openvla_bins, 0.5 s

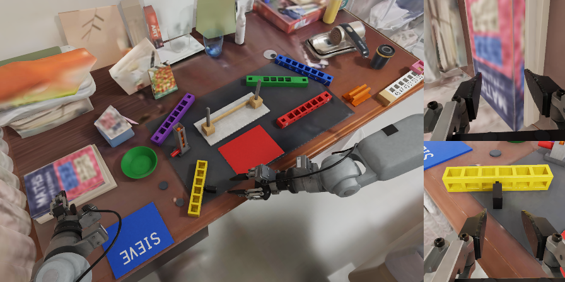R 59 133 814, -85 16 51, 15 -84 51, 41. L -405 164 765, -45 -33 83, 28 83 48, 46. Camera 814, -1 -52 -86

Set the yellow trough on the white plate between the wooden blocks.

123 132 127 129 126 128 101 128 128 128 128 128 128 116
